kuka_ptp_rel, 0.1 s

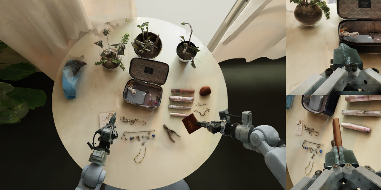R joints 52 18 -110 103 112 -33 -26, 426 -155 132, 14 77 -62, 40 -62 -67, 5. L joints 100 -69 -30 -128 -15 10 -4, 416 225 98, 95 -12 -27, -13 -99 -1, 0. Camera 269 71 1353, 20 3 -98, 15 -99 0

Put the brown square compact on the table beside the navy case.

R: PTP_REL {A1 0.97, A2 -1.99, A3 -1.69, A4 0.34, A5 0.03, A6 0.10, A7 -0.15}
R: GRIP(0.0)
